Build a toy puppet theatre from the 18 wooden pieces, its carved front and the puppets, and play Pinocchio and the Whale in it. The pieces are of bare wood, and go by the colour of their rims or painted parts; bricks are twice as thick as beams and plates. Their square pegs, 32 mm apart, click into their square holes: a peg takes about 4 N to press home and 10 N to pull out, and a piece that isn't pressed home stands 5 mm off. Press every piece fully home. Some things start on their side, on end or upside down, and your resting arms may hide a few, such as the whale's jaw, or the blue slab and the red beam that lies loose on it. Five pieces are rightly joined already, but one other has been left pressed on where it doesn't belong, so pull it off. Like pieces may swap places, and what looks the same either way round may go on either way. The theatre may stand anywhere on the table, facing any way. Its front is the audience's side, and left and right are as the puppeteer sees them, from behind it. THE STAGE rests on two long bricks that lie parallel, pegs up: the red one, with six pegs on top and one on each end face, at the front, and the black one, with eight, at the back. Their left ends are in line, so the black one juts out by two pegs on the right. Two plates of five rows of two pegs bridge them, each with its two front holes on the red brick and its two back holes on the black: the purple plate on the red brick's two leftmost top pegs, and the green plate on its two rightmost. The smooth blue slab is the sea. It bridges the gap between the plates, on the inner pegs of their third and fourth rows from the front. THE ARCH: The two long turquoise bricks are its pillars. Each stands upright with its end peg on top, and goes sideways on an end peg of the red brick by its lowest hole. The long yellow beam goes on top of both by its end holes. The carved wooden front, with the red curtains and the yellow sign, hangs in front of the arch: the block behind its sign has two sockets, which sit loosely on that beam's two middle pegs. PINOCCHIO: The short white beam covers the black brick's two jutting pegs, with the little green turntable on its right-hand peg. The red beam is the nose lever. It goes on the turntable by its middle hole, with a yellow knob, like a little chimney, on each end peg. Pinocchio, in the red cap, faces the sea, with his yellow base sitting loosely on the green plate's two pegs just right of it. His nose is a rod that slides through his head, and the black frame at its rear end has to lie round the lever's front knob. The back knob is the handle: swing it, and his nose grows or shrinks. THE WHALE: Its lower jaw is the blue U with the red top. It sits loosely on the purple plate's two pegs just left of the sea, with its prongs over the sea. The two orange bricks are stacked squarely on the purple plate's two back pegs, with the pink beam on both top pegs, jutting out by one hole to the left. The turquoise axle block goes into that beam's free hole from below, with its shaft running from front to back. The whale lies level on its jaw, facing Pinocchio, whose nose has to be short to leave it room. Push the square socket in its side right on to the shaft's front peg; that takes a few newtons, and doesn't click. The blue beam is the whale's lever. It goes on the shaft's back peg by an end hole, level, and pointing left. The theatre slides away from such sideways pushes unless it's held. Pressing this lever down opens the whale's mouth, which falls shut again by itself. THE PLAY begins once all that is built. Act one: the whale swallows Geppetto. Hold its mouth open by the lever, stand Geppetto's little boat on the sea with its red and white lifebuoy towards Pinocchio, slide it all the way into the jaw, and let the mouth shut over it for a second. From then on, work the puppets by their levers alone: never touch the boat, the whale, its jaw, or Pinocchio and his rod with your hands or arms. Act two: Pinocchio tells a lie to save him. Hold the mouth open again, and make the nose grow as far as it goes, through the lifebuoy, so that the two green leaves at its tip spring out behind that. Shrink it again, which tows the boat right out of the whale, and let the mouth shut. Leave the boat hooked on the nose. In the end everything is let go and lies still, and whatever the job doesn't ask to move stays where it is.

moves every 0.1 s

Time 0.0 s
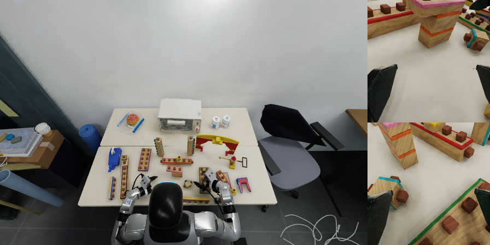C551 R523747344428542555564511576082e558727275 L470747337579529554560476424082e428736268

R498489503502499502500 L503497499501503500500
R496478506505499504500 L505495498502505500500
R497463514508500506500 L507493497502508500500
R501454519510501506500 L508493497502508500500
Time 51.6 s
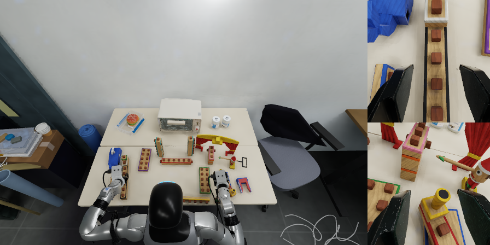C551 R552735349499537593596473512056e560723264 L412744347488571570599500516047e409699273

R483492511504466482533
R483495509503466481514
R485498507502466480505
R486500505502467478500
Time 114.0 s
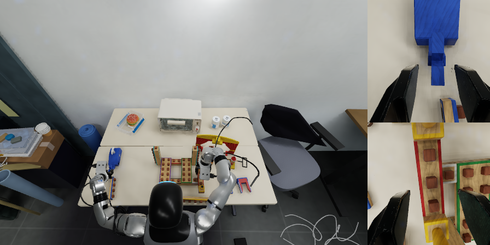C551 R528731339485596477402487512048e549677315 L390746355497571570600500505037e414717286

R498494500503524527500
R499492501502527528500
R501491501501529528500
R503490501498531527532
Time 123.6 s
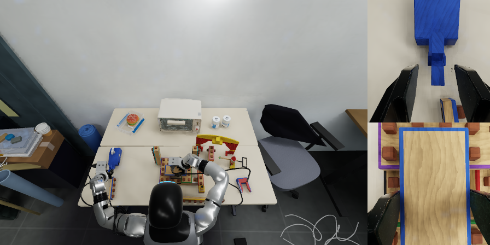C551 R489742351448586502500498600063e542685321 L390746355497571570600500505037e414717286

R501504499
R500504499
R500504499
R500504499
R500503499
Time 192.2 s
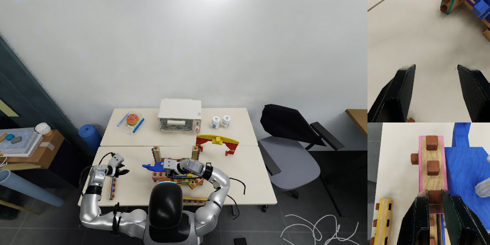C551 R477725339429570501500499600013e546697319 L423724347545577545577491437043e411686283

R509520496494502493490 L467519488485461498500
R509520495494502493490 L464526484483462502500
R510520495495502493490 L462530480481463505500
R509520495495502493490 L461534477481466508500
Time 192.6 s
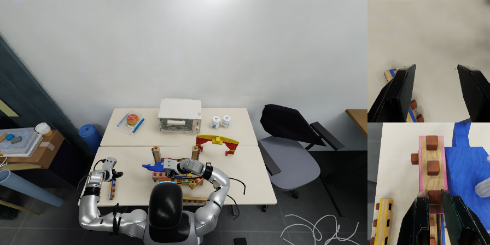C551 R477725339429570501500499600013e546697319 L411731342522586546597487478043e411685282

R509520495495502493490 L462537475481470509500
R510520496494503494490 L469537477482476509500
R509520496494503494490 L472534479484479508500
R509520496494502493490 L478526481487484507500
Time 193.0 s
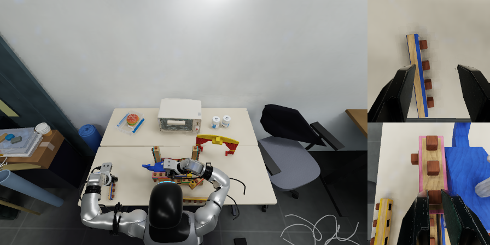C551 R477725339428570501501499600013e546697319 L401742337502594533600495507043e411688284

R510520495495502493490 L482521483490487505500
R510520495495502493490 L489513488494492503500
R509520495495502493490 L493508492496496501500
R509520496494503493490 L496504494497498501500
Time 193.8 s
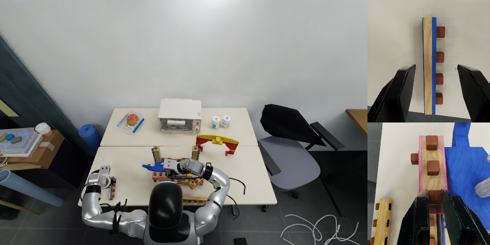C551 R477725339429570501500499600013e546697319 L398747333496596527599499515043e411689285

R509520495494502493490 L498501497
R509520495494502493490 L499501498
R509520495494502493490
R509520495495502493490
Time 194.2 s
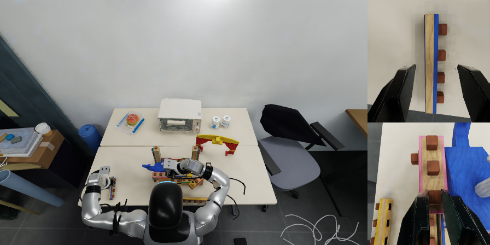C551 R477725339429570501500499600013e546697319 L398747333496596526599499516043e411689285

R509520495494502494490
R509520495494502493490
R509520495494502493490 L500509502
R509520495494502493490 L499518504
R509520495494502494490 L499521506
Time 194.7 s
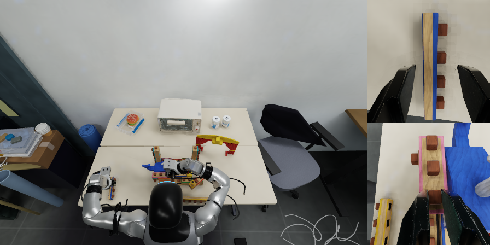C551 R477725339429570501500499600013e546697319 L398751333497597525599499516043e410690286

R509520495494502493490 L498520506
R509520495495502493490 L497515504
R509520495494502493490 L496512503
R509520495494502493490 L496507502
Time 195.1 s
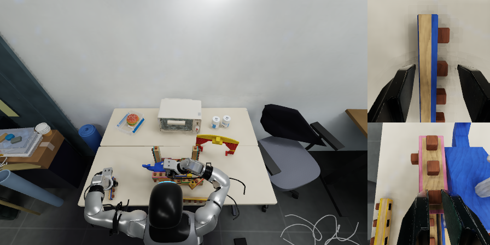C551 R477725339429570501500499600013e546697319 L398756335497597526599498516043e410693287

R509520495494502493490 L497505501
R509520495494502493490 L497502500500500502469
R509520495495502493490 L498501501500500501469
R509520495495502493490 L499501501499500501482
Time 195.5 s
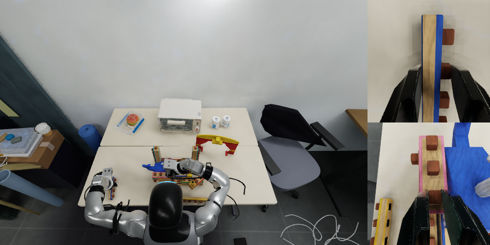C551 R477725339429570501500499600013e546697319 L398757335496596526599499517026e410693287

R509520495495502493490 L499501501499500501487
R509520496494503494490 L499501500500501501487
R510520496494503494490 L500501500500501500487
R510520496494502493490 L500492500
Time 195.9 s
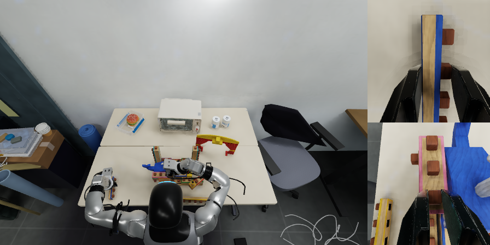C551 R477725339428570501501499600013e546697319 L397757335496596526599500516026e410693288

R509520495494502493490 L500483500
R509520495494502493490 L501478499500504502490
R509520495494502493490 L501477500500507504490
R509520495494502493490 L509475499500517506490
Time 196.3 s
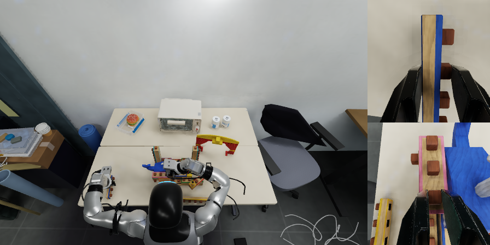C551 R477725339428570501500499600013e546697319 L397750334495597525599503511026e411691286

R509520495495502493490 L516472499501525507490
R509520495495502493490 L531468495501534504490
R509520495494502493490 L546467493500538498490
R510520496494503493490 L558470489498540493490
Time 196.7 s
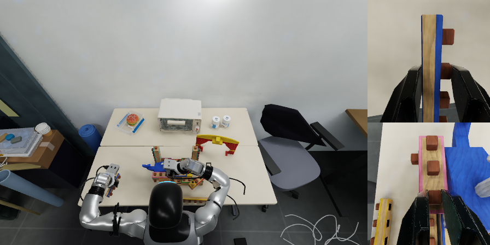C551 R477725339428570501500499600013e546697319 L409740333504596526596504472026e411686282

R510520495494502493490 L562475484496540490490
R509520495494502493490 L563480479494540489490
R509520495494502493490 L561483477494539490490
R509520495494502493490 L558488476493539490490
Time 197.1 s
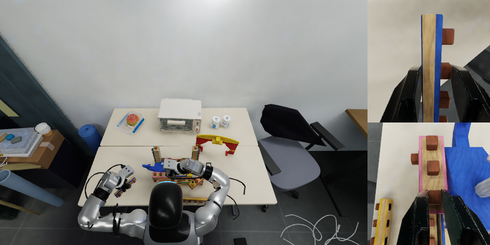C551 R477725339428570501500499600013e546697319 L432733325527595512572488431026e411684281

R509520495495502493490 L556492474492539491490
R509520495495502493490 L550498478495540493490
R509520495494502493490 L546502483497540495490
R510520496494503493490 L536508496505536500490e503520528
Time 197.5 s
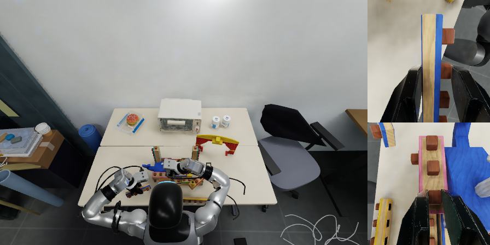C551 R477725339428570501500499600013e546697319 L450733318536593489530477407026e411688288

R510520496494502493490 L528511506513531503490e505520527
R509520495494502493490 L515509514518522506490
R509520495494502493490 L509504519520518507490
R509520495495502493490 L504503520513511506490
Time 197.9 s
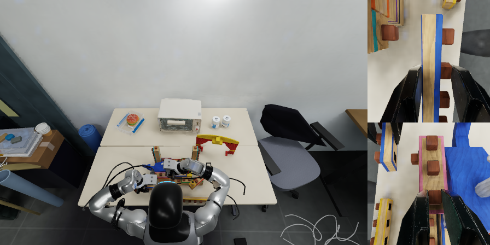C551 R477725339428570501500499600013e546697319 L456736323528596497504495400026e413693295

R509520495495502493490 L502503519507506504490
R509520495494502493490 L500502512503502502490
R510520496494503493490 L499500507
R510520496494503493490 L500499502
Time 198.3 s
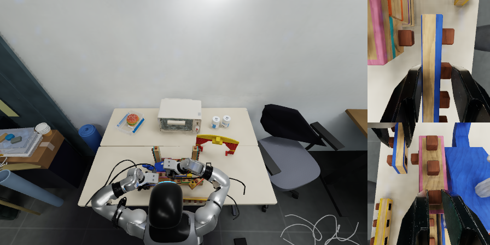C551 R477725339428570501500499600013e546697319 L456737326526597499501499400026e414694297

R509520495494502493490 L500499501
R509520495494502493490 L500498501
R509520495495502493490 L500498501
R509520495494502493490
R509520495494502493490
R510520495494503493490
R509520495494502493490 L500499502
R509520495494502493490 L499499503500499499490
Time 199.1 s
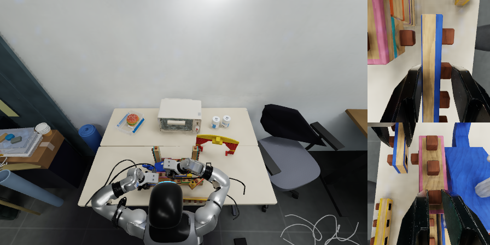C551 R477725339428570501500499600013e546697319 L456737326526597500501500400026e414694298

R509520495494502493490 L499499504
R509520495495502493490 L499499504499500498490
R509520495495502493490 L500499502
R509520495494502493490 L500500502
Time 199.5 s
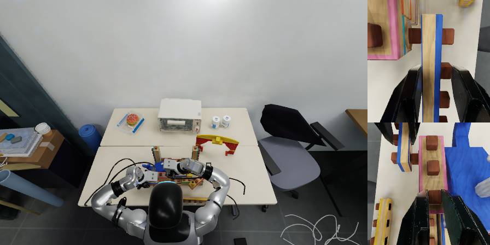C551 R477725339428570501500499600013e546697319 L456736328527596500501500400026e414694298

R510520496494503493490 L500501501
R509520496494503493490 L501502502
R509520495494502493490 L501502501
R509520495494502493490
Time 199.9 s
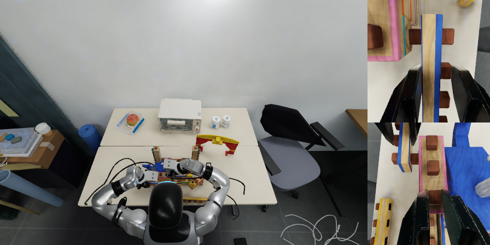C551 R477725339429570501501499600013e546697319 L456737328528596499501499400026e414694298

R509520495495502494490
R509520495495502494490
R509520495494502493490
R510520496494502493490
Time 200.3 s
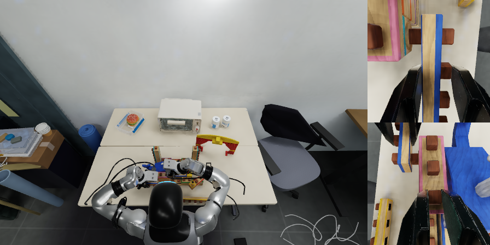C551 R477725339428570501501499600013e546697319 L456737328527596499501499400026e414694298

R510520496494502493490
R509520495494502493490
R509520494494502493490 L500500501
R509520494494502493490 L499500502
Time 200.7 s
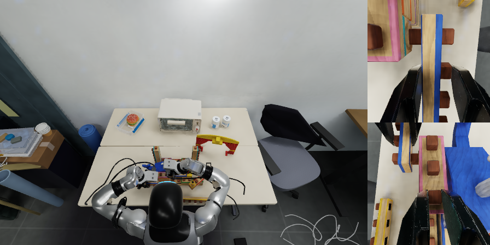C551 R477725339428570501500499600013e546697319 L456737328527596499501499400026e414694298

R509520493494502493490 L499500502
R509520494494502493490 L499499502501499500490
R509520493494502493490 L500499502502499500490
R509520493493501493490 L500499503
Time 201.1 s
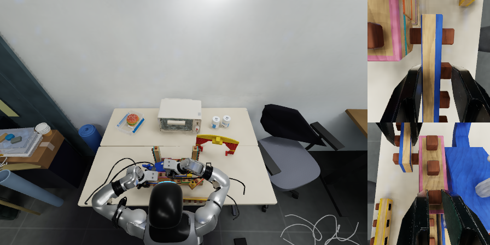C551 R477725339428570501501499600013e546697319 L456737329527596499501499400026e414694298

R509520492493501493490 L499498505502499500490
R508520492493501494490 L499497506502499501490
R508521490493500494490 L499497507
R508521489492500494490 L498497508503498501490
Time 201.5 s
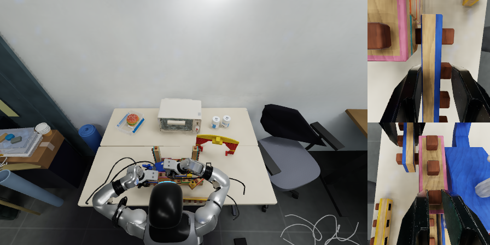C551 R477725339428570501501499600013e546697319 L456737329527596500502499400026e414695299

R507521488492500494490 L498496510505498500490
R507521487491499493490 L497496513506497500490
R507521486491499493490 L497496512506498500490
R508521487491499493490 L497495514506497501490
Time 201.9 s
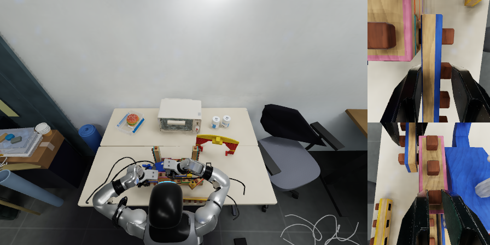C551 R477725339428570501501499600013e546697319 L456737331527596501502500400026e415695299

R508521486491499493490 L497495515506497501490
R508521487491499493490 L497495513505497501490
R507521487491499493490 L497495513506497500490
R508521487491499493490 L497495512506497500490
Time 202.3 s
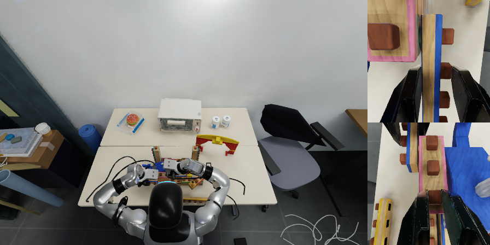C551 R477725339428570501501499600013e546697319 L456737331527596499501499400026e415695300

R508521487491499493490 L497495512507497500490
R508521487491499493490 L497495512507497501490
R508521487491499493490 L497495512506497500490
R508521487491499493490 L497495512506497500490
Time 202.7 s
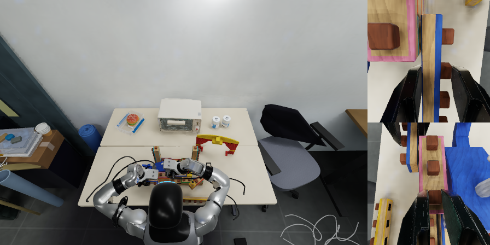C551 R477725339428570501501499600013e546697319 L456737331527596499501499400026e415695300

R508521486491499493490 L497495512507497500490
R508521486491499493490 L497495512507497501490
R508521486491499493490 L497495512507497501490
R504512493495500496490 L498497508504498500490
R501503499499500499490 L500499503502500500490
R500500500500500500490 L500500500500500500490
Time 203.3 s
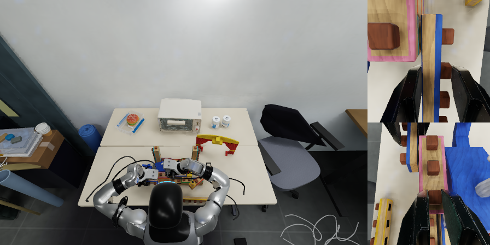C551 R477725339429570501501499600013e546697319 L456737331527596499501499400026e415695300

R499498500500499501490 L500501498499500500490
R499499499500500500514 L500501499499500500518
R500500499500500500505 L500500499499500500518
L500500498499500500512
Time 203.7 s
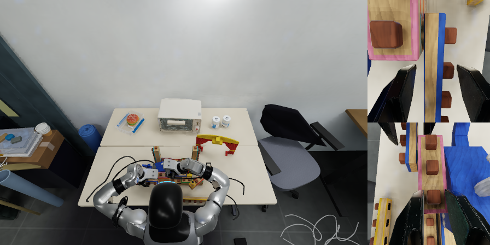C551 R477725339429570502501499600019e546697320 L455737331527596500502499400042e415695300

R499500498 L501500498
R499500498 L501500498
R499500498 L501500498
R499500498 L501500498
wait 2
R502496499 L499491499
R503491499 L497483499
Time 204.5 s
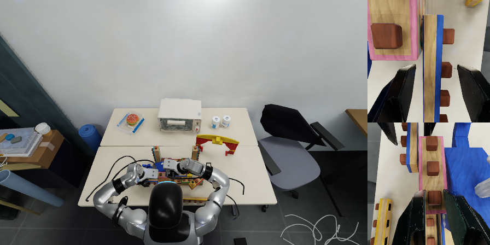C551 R477724339429570501501499600018e546697319 L455735331527596499501499400042e415694300

R507485498 L496478500
R509481497 L495477500
R511481496501499500500 L496475502502494495500e497485490
R511482496503497501500 L496474505505489491500e495485485
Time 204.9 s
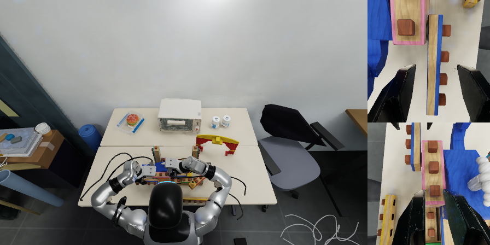C551 R480719338429570501500498600018e548694318 L454726332529596503505502400042e414690298

R508487494510490501500 L502468507507484484500
R505491493517484501500 L508462512510481479500
R502495492524476501500 L513450520513479474500
R502500490527472500500 L516444525513479470500
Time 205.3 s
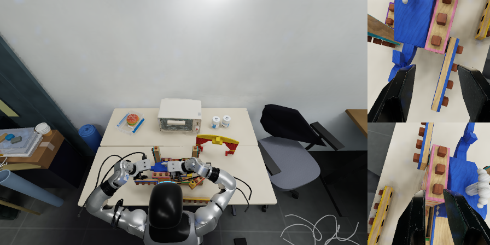C551 R482716335427568500480479596018e552693315 L456712337547585525529512405042e413687293

R501502490529468500526 L509446529512480467500
R500503491529467500526 L502449532512481465500
R500505492529467499515 L486459533512482467500
R501507492528467498500 L476465533513484469500
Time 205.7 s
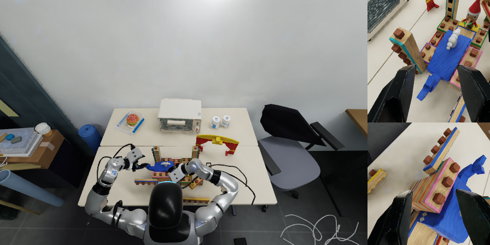C551 R482716331427568493447450568043e555696313 L454699349565559548555508417042e412688291

R502509491527466496500 L471476529512486474500
R502511489525465495500 L474481526512488477500
R504513488523465493500 L481486519510490483500e497507492
R505515487521464491500 L487488515508492486500e498508496
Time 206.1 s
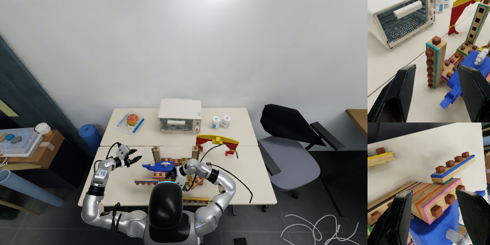C551 R483720327435574485424439523043e552698315 L445697357568538563568500427042e410690285

R507517487519464489500 L494488508506495492500
R508518487518463487500 L497487504505498496500
R511520487516464485500e483488512 L500492501502499498500
R512521487515464483500e482484512 L499495500
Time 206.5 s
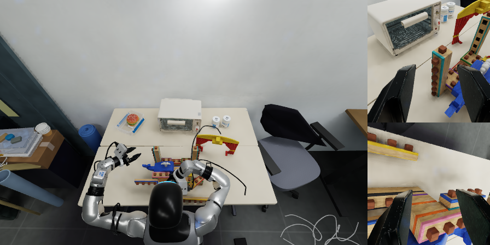C551 R485725322455587478417450473043e546698320 L444694359568532566570500428042e410691285

R515524487512464481500 L499497500
R516526487510464480500 L500497499
R518525489508464479500 L500497500
R519524490507465478500e472482510 L500498500
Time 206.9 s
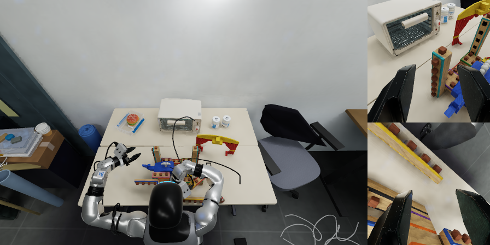C551 R489733318486597479431475432043e537694323 L444694359568532566570499429042e410691285

R520525491505465477500
R522527492503466476500
R521525494502467477500
R521522497502469478500
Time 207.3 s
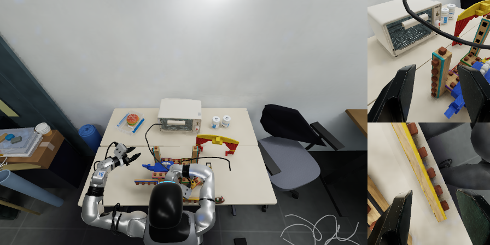C551 R495741314520597485463493407043e525690326 L444693359568531567570499429042e410691285

R519518499501474480500
R517515500500478483500
R514510502500485487500
R511507503500489490500
